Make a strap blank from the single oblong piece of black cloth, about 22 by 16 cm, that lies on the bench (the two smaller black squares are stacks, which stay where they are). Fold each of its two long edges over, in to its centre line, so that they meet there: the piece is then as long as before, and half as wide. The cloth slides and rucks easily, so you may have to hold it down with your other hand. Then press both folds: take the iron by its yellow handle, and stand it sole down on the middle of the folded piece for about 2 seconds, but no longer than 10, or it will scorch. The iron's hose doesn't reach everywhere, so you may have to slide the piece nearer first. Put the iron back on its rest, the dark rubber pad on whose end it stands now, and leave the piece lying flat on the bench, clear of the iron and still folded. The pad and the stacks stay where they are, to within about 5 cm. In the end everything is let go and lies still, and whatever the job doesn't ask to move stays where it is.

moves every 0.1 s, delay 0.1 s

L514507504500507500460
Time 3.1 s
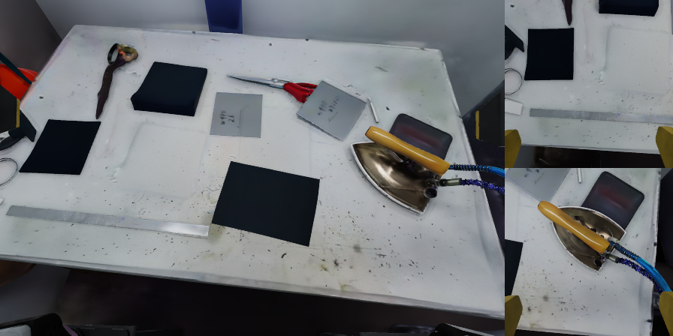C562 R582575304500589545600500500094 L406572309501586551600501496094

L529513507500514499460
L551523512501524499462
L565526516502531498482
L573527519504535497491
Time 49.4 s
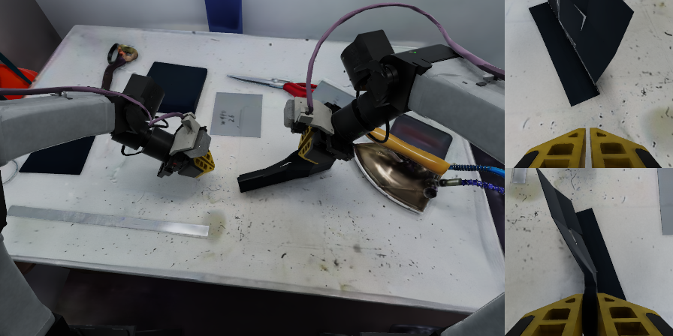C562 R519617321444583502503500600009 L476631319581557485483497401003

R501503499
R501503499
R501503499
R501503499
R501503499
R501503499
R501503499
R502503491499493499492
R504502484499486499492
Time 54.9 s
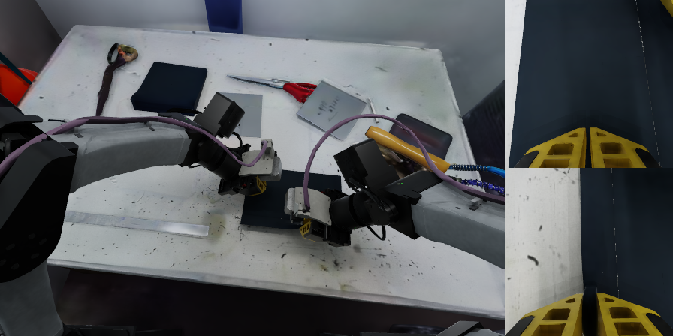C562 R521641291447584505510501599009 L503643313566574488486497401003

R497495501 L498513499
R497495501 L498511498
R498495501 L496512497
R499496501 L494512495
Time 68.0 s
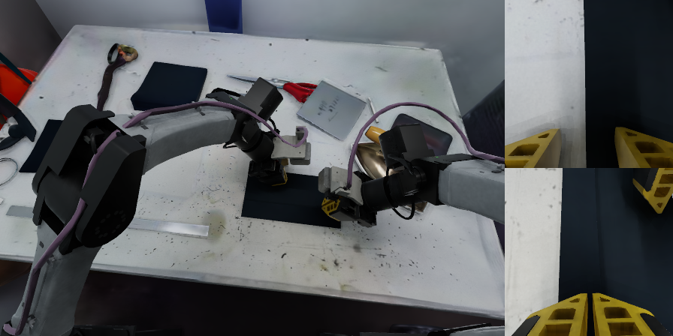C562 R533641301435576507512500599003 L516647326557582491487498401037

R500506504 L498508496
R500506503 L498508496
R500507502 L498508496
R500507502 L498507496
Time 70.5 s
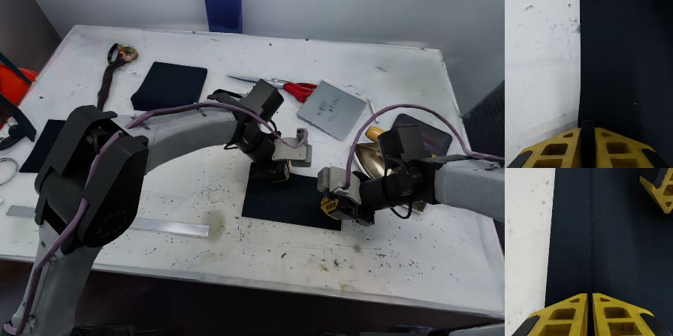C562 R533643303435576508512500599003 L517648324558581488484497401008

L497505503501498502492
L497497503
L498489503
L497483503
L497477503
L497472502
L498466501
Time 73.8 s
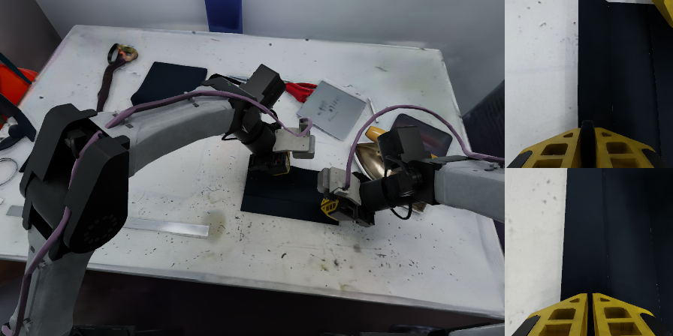C562 R533643302435576507512501599003 L517639324556582490486498401008

R500512500 L499503500
R502509503 L498503500
R504508502503500501500 L497502500
R503505502503500501500 L496499496
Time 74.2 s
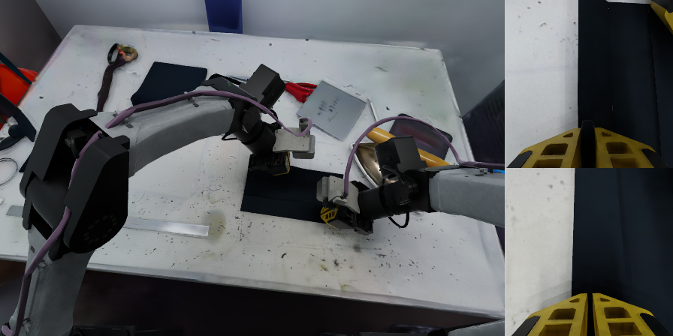C562 R534648299435576506513503599003 L517639324556582490486498401008

R503503503 L496496491
R502503502503499499500 L496493486
R502503502503499498500 L496487483
R502503502503499498500 L496482482
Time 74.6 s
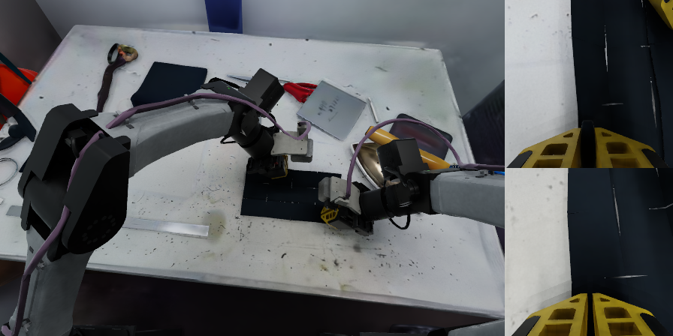C562 R534648299434575507513503599003 L515640323555582489486496401008

R503503502502499498500 L497483479
R503503502 L496489479
R503503502 L496494479
R503503502 L496499481
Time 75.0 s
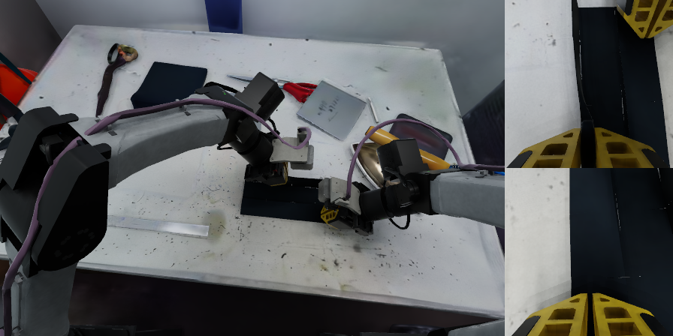C562 R534648299434575507512501599003 L515637316556582488485495401008

R502503502 L497502483
R501499503 L498505488
R498494504 L498506492503499499492
R500488504 L499507497504499499492
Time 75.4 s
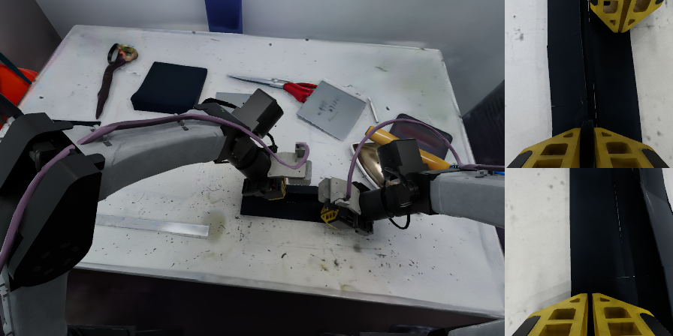C562 R534648299434574507512501599003 L513641310555582486485493401008

R502483504 L500506500504499499492
R502483503 L500502501504500499492
R502480502 L500499501503500500492
R501478502 L499498500
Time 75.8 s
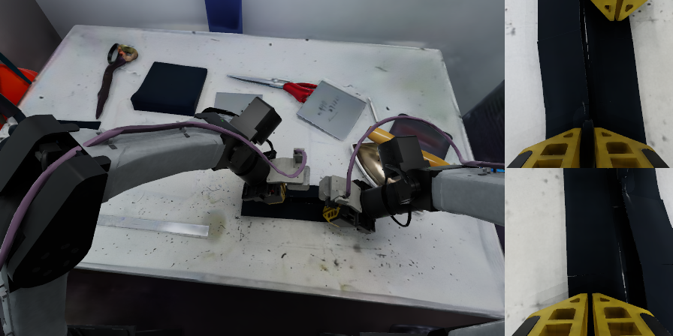C562 R535647300437577507513501599003 L514643309556582487485495401008

R501476502502499503500 L498498499
R499475502503499504500 L498498499
R499475502503499504500 L498498499
R498474502503498504500 L499498500
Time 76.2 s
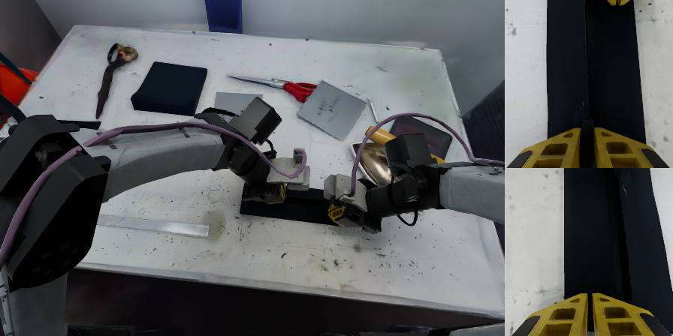C562 R537646300438578507514502599003 L513643309556582488485495401008

R497477503503498504500 L499497500
R495479503503498505500 L500496501
R494482502502499505500 L500497501
R493482503502499505500
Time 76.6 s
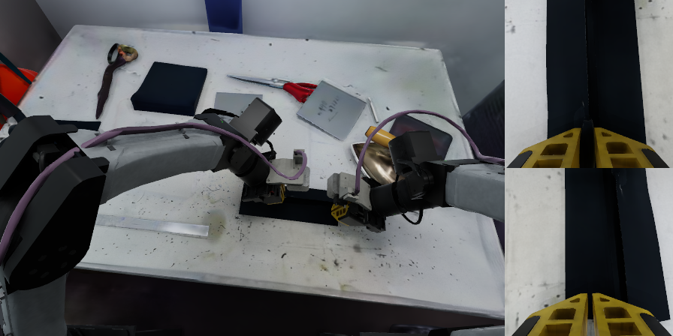C562 R539644300438578507513501599003 L513643309556582489486496401008

R493482503503499505500
R493482504503499505500
R493483504503499505500
R493488502502499504500
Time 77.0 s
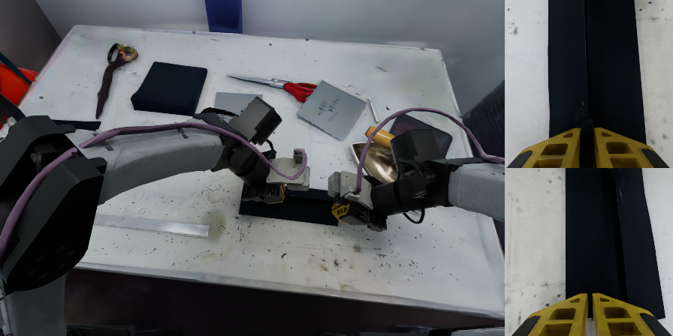C562 R538642300438578508513500599003 L513643309556582489486496401008

R495494499500499503500
R497498498
hold
hold
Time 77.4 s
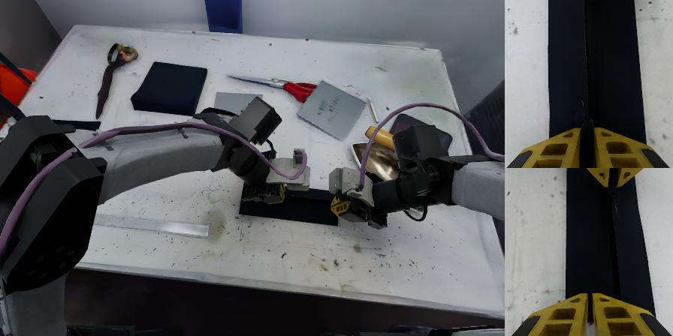C562 R537639300435576509513500599003 L513643309556582489486497401008

hold
hold
L500500499500500500519
L500500499500500500519
L500501499500500500515
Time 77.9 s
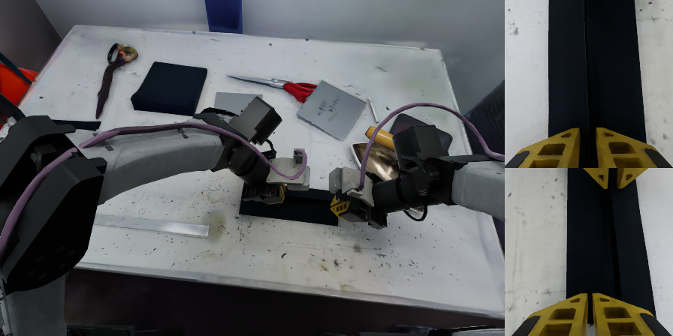C562 R537639300435575508513500599003 L513643309556582489486497401018

hold
hold
hold
hold
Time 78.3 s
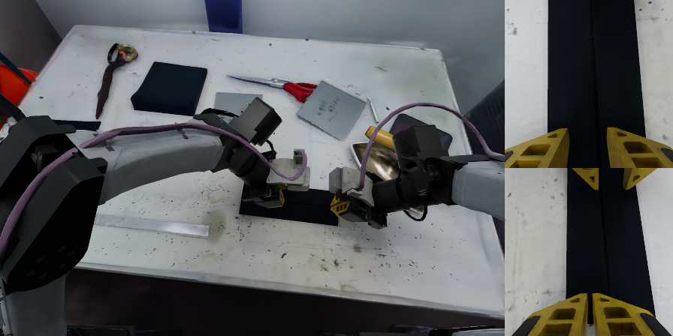C562 R537639300435575509513500599003 L513643309556582489485497401026

hold
R501494500 L500493500
R501486500 L500487500
R501474500 L500475500
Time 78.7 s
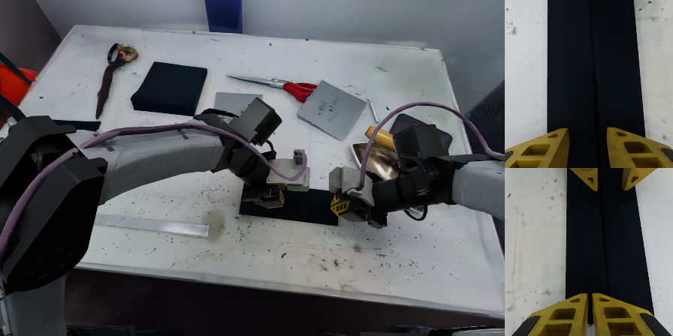C562 R537639301435575509513500599003 L513643309556582489485497401026

R501466498 L500463501
R501474496 L502466503
R501487494 L502475502
R501499492496500500500 L500489500
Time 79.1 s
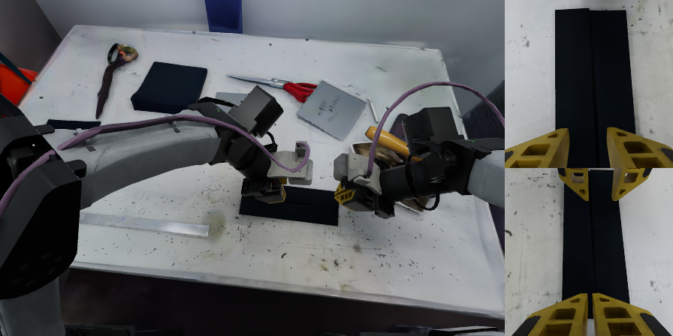C562 R537629303435575511513496599003 L514635309556582490485498401026

R501502493497500500500 L499497499
R501502496 L500496500
R501501497 L500496501
R501501497 L501496502
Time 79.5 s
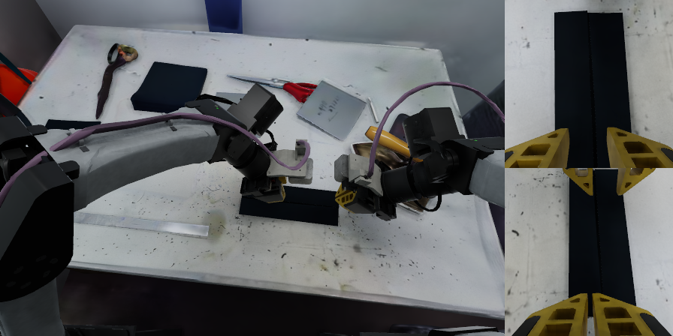C562 R537629301435575509513499599003 L513635309556582489485496401026

R500501498 L501496502
R500501498 L501498502
hold
hold
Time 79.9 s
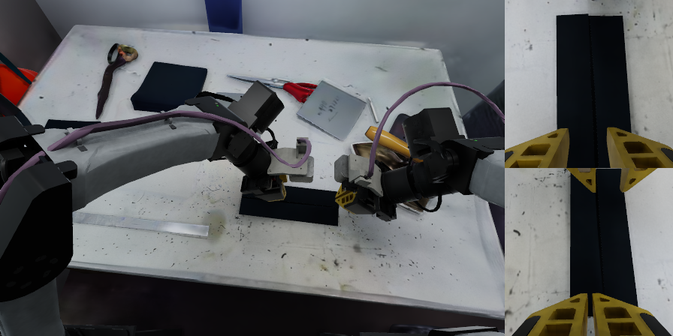C562 R537629301435575509513499599003 L513633309556582489485497401026

hold
hold
hold
hold
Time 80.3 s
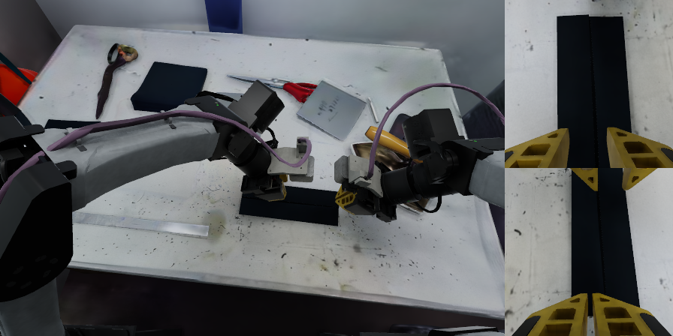C562 R537630301435576508513500599003 L513633309556582489485497401026

hold
hold
R502484501500504497540 L487497502500499498534
R504469502499507494540 L474493503500499496534
R519449509499513490537 L454486503499500493518
